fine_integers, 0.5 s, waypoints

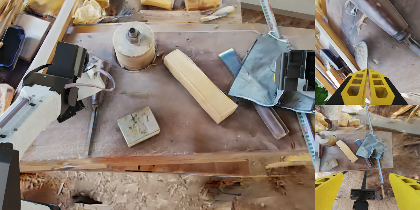R 270 -268 318, 46 2 -89, 1 -100 -1, 94. L 306 237 61, 33 28 -90, -76 -50 -43, 1. Camera -32 -10 927, 35 2 -94, 5 -100 0
27045,-26782,31844,-30372,-110,-7347,9400,30569,23684,6096,-24010,12791,-2274,145

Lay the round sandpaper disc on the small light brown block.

27047,-26778,31855,-30370,-112,-7355,9400,30991,23327,10733,-23889,12435,-3004,0
